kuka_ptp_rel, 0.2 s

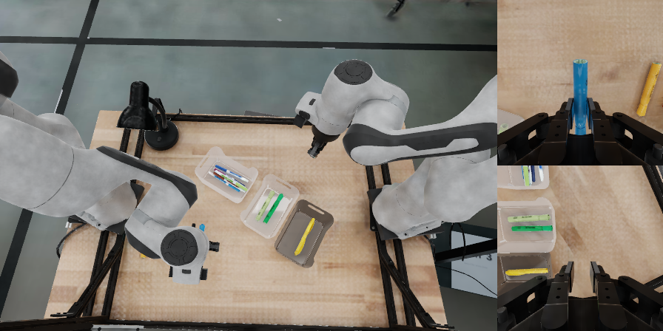R joints -35 -35 5 -166 4 130 -38, 119 -170 251, 0 0 -100, 85 -52 0, 21. L joints 49 -11 -66 -164 -2 152 18, -138 166 114, 20 2 -98, 6 100 4, 16. Camera -305 37 1043, 42 -1 -91, 2 -100 2

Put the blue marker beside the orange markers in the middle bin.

R: GRIP(21.4)
L: PTP_REL {A1 2.87, A2 1.48, A3 5.19, A4 3.31, A5 4.53, A6 -0.11, A7 11.49}
L: GRIP(0.0)
